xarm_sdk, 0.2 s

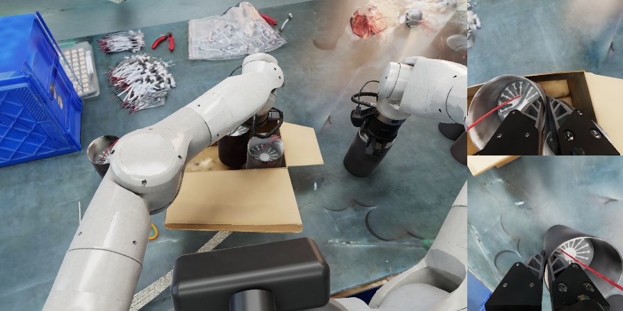R 462 -423 129, 1 0 -100, 89 -46 1, 2. L 575 -106 154, 33 -5 -94, -22 -97 -2, 4. Camera -4 21 849, 57 -8 -82, -14 -99 0
right.set_servo_cartesian([461.9, -423.1, 128.9, 179.6, 0.0, 62.3])
right.set_gripper_position(24)
left.set_servo_cartesian([575.0, -106.4, 154.2, -178.5, -19.6, -13.3])
left.set_gripper_position(40)

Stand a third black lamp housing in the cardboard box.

right.set_gripper_position(0)
left.set_servo_cartesian([576.0, -108.5, 143.7, -178.5, -19.6, -13.4])
left.set_gripper_position(0)
